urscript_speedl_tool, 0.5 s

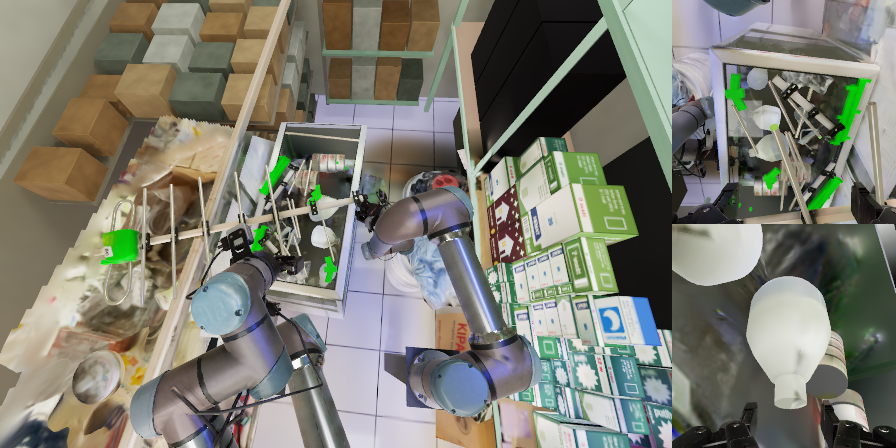R 21 1154 573, -78 41 47, -13 -84 52, 54. L -171 670 200, 1 87 50, -100 -2 6, 88. Camera 1226, -3 92 39, 100 4 0

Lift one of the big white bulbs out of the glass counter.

speedl(in_tool([0.000, 0.000, 0.040, 0.00, -0.01, -0.01]), a=5) # right
rq_move(94) # right
speedl(in_tool([0.000, 0.000, 0.000, 0.00, 0.00, 0.00]), a=5) # left
rq_move(0) # left
